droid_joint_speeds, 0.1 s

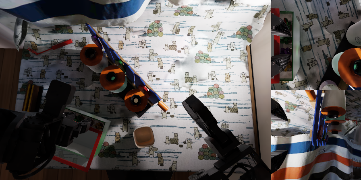R joints 62 -20 -2 -124 98 -18 -31, 199 -117 228, 81 58 -11, 4 15 99, 63. L joints 36 48 -3 -142 93 68 63, 137 219 133, 17 -5 -98, -31 -95 0, 41. Camera 157 24 691, 15 2 -99, 2 -100 -1

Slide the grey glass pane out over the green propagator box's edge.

[0.00, 0.00, 0.00, 0.00, 0.00, 0.00, 0.00, 0.40, 0.11, 0.19, 0.41, -0.21, 0.81, -0.01, 0.40, 0.62]
